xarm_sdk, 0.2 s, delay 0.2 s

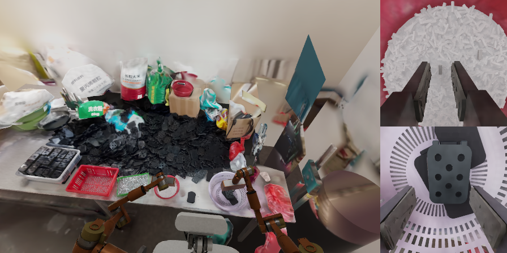R 494 -228 97, 10 3 -100, 23 -97 -1, 43. L 503 242 78, 26 0 -97, 1 -100 0, 16. Camera -92 30 1322, 70 5 -71, 8 -100 1
right.set_servo_cartesian([494.3, -227.6, 97.5, -179.6, -5.7, 13.4])
right.set_gripper_position(431)
left.set_servo_cartesian([503.4, 242.1, 78.1, 179.8, -14.8, 0.7])
left.set_gripper_position(163)

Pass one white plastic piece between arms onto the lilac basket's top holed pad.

right.set_servo_cartesian([493.9, -224.4, 111.3, -179.8, -8.0, 13.3])
right.set_gripper_position(406)
left.set_gripper_position(147)
